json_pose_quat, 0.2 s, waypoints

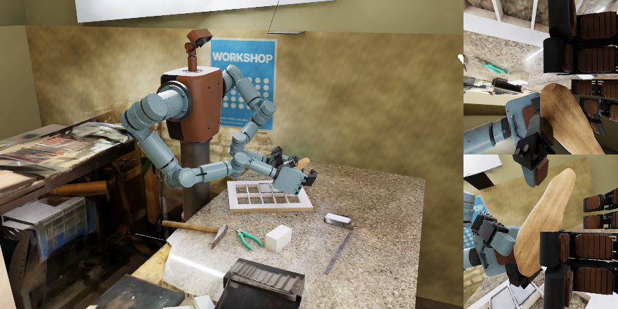R 497 13 200, -20 97 14, -62 -23 75, 71, tips -75 -65 114, -91 -147 119, -68 -159 116, -14 -82 62, 5 -92 53. L 439 29 152, 20 -97 -14, 80 25 -55, 46, tips -70 74 107, -83 141 115, -52 134 110, -12 83 62, 8 92 53. Base. Camera 835 -1592 843, -36 87 -34, 93 38 0
{"right": {"position": [0.497, 0.013, 0.200], "rotation": [0.192, -0.292, 0.588, 0.729], "gripper": 0.071, "thumb": [-0.075, -0.065, 0.114], "index": [-0.091, -0.147, 0.119], "middle": [-0.068, -0.159, 0.116], "ring": [-0.014, -0.082, 0.062], "little": [0.005, -0.092, 0.053]}, "left": {"position": [0.439, 0.029, 0.152], "rotation": [0.368, 0.287, 0.698, -0.543], "gripper": 0.046, "thumb": [-0.070, 0.074, 0.107], "index": [-0.083, 0.141, 0.115], "middle": [-0.052, 0.134, 0.110], "ring": [-0.012, 0.083, 0.062], "little": [0.008, 0.092, 0.053]}, "base": [0.000, 0.000, 0.000]}

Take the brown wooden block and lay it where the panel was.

{"right": {"position": [0.491, 0.027, 0.201], "rotation": [0.190, -0.293, 0.587, 0.730], "gripper": 0.074}, "left": {"position": [0.439, 0.028, 0.152], "gripper": 0.026}}
